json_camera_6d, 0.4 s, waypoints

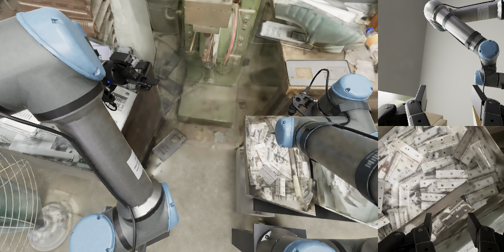R 416 34 778, 5 42 91, 65 -71 29, 45. L -106 -141 560, 82 17 -55, 39 52 76, 57. Camera 761, -6 -41 -91
{"right": {"position": [0.416, 0.034, 0.778], "rotation": [-0.761, -0.571, 0.307, 0.647, -0.706, 0.288], "gripper": 0.045}, "left": {"position": [-0.106, -0.141, 0.560], "rotation": [-0.416, 0.835, -0.360, 0.394, 0.522, 0.756], "gripper": 0.057}}

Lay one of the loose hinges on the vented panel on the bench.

{"right": {"position": [0.336, 0.140, 0.770], "rotation": [-0.620, -0.700, 0.354, 0.782, -0.583, 0.218], "gripper": 0.045}, "left": {"position": [-0.106, -0.141, 0.560], "rotation": [-0.415, 0.835, -0.361, 0.393, 0.522, 0.757], "gripper": 0.056}}
